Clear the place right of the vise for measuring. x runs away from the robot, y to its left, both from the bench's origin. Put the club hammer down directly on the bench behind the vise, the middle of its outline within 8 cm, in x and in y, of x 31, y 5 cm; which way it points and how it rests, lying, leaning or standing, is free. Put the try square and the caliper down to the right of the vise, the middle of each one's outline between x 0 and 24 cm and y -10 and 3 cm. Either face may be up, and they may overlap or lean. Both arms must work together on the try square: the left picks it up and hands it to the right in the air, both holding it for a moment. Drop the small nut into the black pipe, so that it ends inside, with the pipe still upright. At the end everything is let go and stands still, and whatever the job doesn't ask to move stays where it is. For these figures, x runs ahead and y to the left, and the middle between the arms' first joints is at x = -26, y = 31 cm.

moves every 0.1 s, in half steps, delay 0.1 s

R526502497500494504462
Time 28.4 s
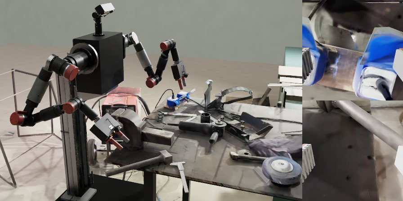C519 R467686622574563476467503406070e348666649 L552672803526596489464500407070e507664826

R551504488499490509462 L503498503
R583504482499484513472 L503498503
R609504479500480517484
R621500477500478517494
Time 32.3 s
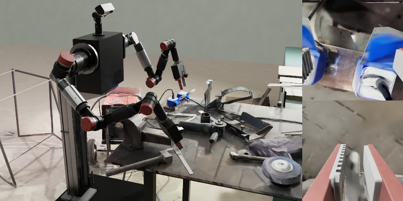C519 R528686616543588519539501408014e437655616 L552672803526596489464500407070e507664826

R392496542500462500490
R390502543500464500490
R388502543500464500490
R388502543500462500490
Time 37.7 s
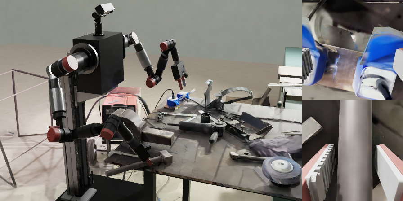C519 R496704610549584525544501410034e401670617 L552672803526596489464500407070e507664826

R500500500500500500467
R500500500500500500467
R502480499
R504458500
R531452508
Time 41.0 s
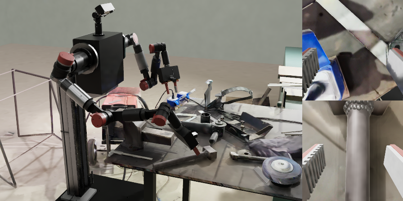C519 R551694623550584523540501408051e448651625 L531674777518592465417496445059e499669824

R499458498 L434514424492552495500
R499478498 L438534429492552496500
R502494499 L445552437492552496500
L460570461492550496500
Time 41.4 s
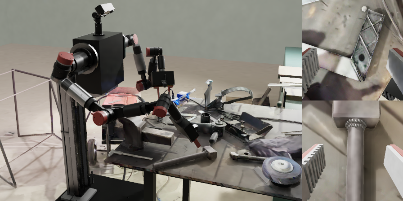C519 R551686623550583522540500409051e450648624 L517679761506588454401497483059e493672826

L480578482492544496500
Re504502511 L492568495497524499500
Re505502513 L496550501500506500500
L498524501
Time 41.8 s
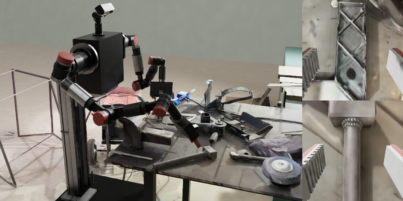C519 R551685622551584522540500408051e450648624 L513693757495587450400499509059e487675836

L499508503
hold
hold
L503522503
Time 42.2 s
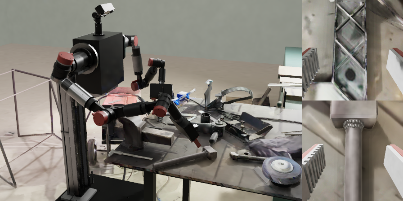C519 R551685622551583522540500408051e450648625 L512696757495587451400499510059e485676838

L507544508
L503544508
L501534502
L500518500500500500460
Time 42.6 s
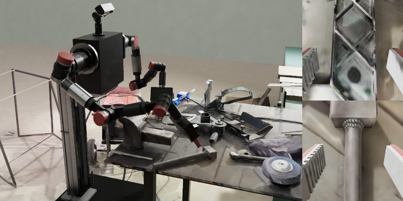C519 R551685622550584522540500408051e451648625 L513703758495586450400500510059e481676841

L501506502500500500460
L501502502500500500460
L500500500500500500463
L500500500500500500464
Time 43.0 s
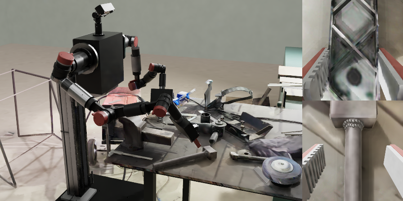C519 R551685622550584522540500408051e451648625 L513704758495587450400499510037e480677842

L498500501500500500464
R481490511500494500511 L500476500
R464480524502488499511 L500454500
R444468538502480499500 L502422499498504501490
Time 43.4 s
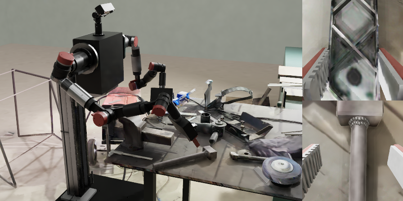C519 R548684625549584524543501410059e449649625 L513702759495587451400499509037e483676841

R428456548501476497500 L502398499
R420452555503474497500 L502386495499506498490
R416452556504472499500 L500386496499508498490
R414450557504472499500 L495384476499510498490
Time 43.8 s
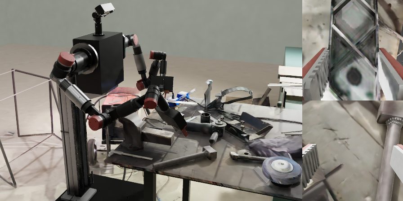C519 R533674636545582534559502419062e445654625 L513681759492587451401498513037e496671831

R416448556503472497500 L487390458499510498490
R416448556501470497500 L476414428497510499490
R414450557501470497500 L468438407499508498490
R416450556503472497500 L465464398499508498490
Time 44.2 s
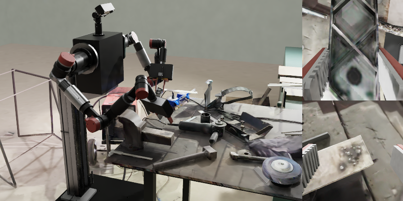C519 R514663648538581545575501434062e443656625 L510661747490587451402499518037e509660812

R416448556503472497500 L461482393499508498490
R416448556504472499500 L461488393500508500490
R417448558503472497500 L459484389498508501490
R423454552501474497500 L460488391500508500490
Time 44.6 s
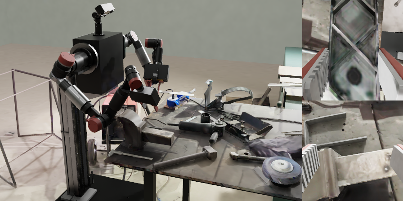C519 R496653660528579554587502452062e445655628 L501657724487587452403499524037e509652795

R430458547501476497500 L460488391500508500490
R451468535501484497500e511486496 L461488393500508500490
R468478524502488499500e501490478 L461486393499508498490
R484490508500494500500 L463484399497506499490
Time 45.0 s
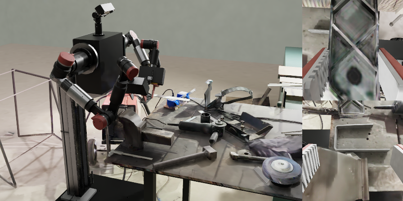C519 R482644669521578559594501466062e449653631 L493655701484587453404499530037e505644780

R496498501 L465486406498506501490
L476492434
Re485498465 L483494459500504500490
Re485498465 L492496479
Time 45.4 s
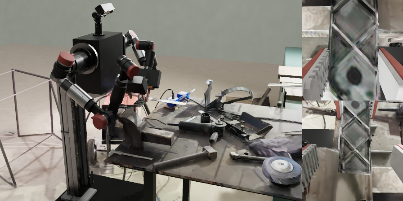C519 R481644670520578560595501467062e449652629 L487653684483587454406499533037e501636771

L497496492
hold
hold
hold
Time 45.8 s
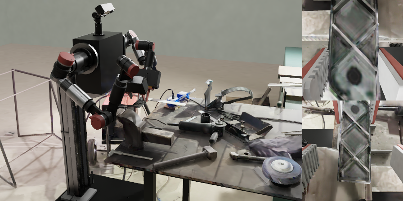C519 R481644669520578559594501467062e448652626 L486653683483587454406499534037e500635769

hold
hold
hold
hold
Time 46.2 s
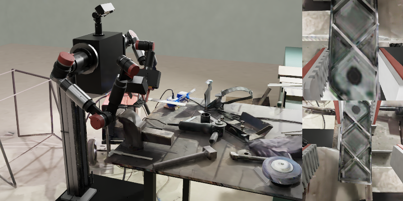C519 R481644669520578559594501467062e447652626 L486653683483587454406499534037e500635769

hold
R503516509
R506534517501502497500
R506538517
R506532515e472520489
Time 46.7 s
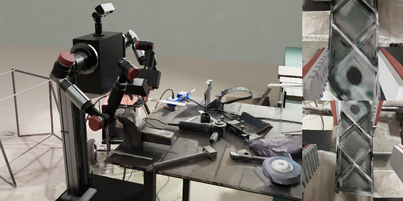C519 R482648672521577560594500466062e444655626 L486653683482587454406499534037e500634769

R504526511e477512485
R505522507
R502512506500500500460
R501504502501500502460
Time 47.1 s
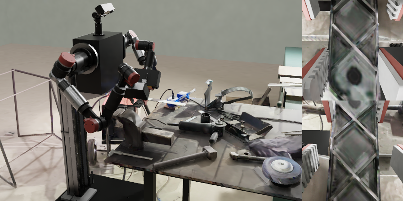C519 R483653674521577560594500466057e440658625 L486653683482587454406499534037e500634769

R500500500500500500460
R500500500500500500460
R500500500500500500465
R500500500500500500465
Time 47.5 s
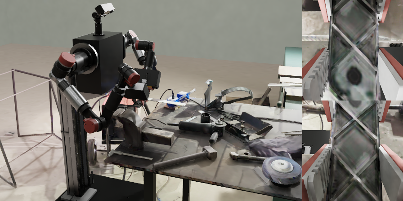C519 R483653674521577560594501466036e440658625 L486653683482587454406499534037e500634769

R500500500500500500465 L500500500500500500520
L500500500500500500520
L500498500500500500516
hold
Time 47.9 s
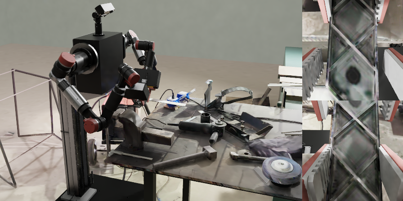C519 R483653674521578560594501466036e440658625 L486652683482587454406499534054e500634769

L502480512e522486507
L506460523e529476509
R489500476 L522458554503500497500
R477500455 L532462582509498495500
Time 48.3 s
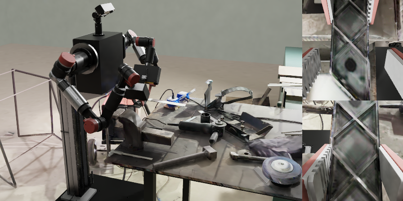C519 R483653673521578560594501466036e438659624 L487647687482587454406499535056e504632770

R462500426 L539494594515498494500
R453500407e443492427 L544522601517500494500
R449500395e431488417 L550550595519498493500
R447500390 L551566581519498493500
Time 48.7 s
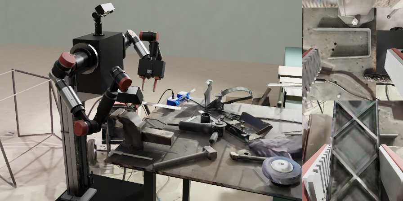C519 R474653657521578560594500467036e430658613 L496647706487592463406500534056e510633777

R447500390 L552580572519498495476
R445502392 L549584565519498495476
R447524398e398482442 L548586561519498493485
R452546405e383486454 L549588559517498494500
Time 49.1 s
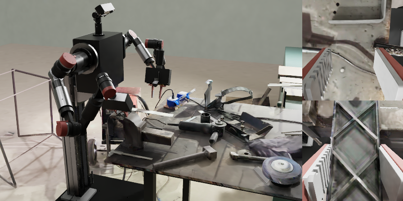C519 R463654634521577560594500467036e414656601 L506663721491597476405499532035e514641788

R464580430499502503490 L545594554517498494500
R476606458 L541598549519498493500e488542536
R486616480 L528594535518498496500e476542522
R492622495 L515590522516498496500
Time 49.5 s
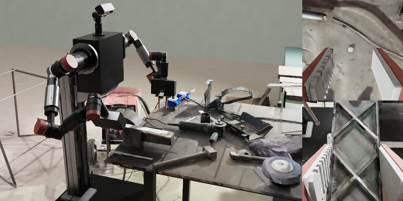C519 R457672621521578559594500467036e393657598 L516683732496599489405500532032e514649797

R496616501 L509570512511500496500
R499606503499500503490 L504548505508500497500
R498578501 L500522500e472520489
R496554501 Le469520486
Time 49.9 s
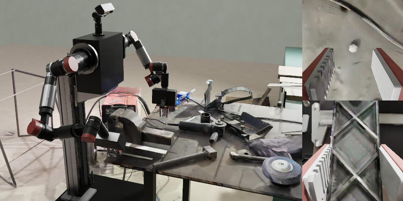C519 R456695620520578559594501466036e383662604 L518697734499600497405500531032e511653799

R498538501
R500528500
R501514502
Le492506495
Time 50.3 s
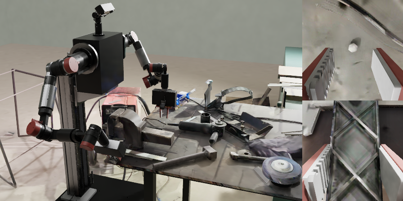C519 R456703620520578559594501466036e381663606 L517697734499600497405500531032e508655798

Le490506495
hold
hold
hold
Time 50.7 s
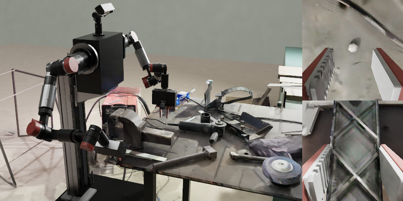C519 R456703620520578559594501466036e381663606 L517697734499600497405500531032e507656797

R500500500500500500521 L501522502
R500500500500500500521 L501544504
R500498500500500500517 L501544504
R500498500500500500505 L501534502e475520501
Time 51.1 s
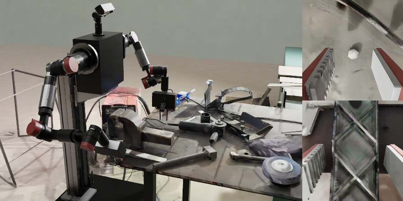C519 R456703620520578559594501466053e381663606 L517702734499600496405500531032e505658798

R499474496 L500516500502500499468e471518491
R498448494 L497506499500500500468
R494428479 L500500500500500500478
R490418467 L498500501500500500490
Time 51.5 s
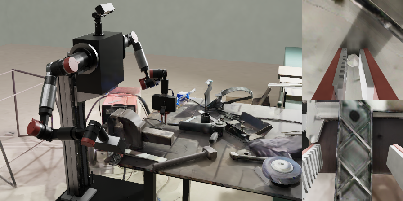C519 R456696620520578560594501466056e382662604 L517706735499600497405500531010e502660798

R490434467 L498500501500500500491
R490454474 L500500500500500500491e482508492
R494478485 L500500500500500500491e482508492
R500494494
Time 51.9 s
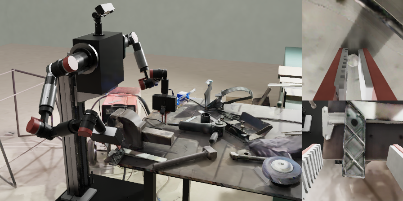C519 R454683614520578559594501467056e385657599 L518706735499600497405500532009e501661798

hold
hold
hold
hold
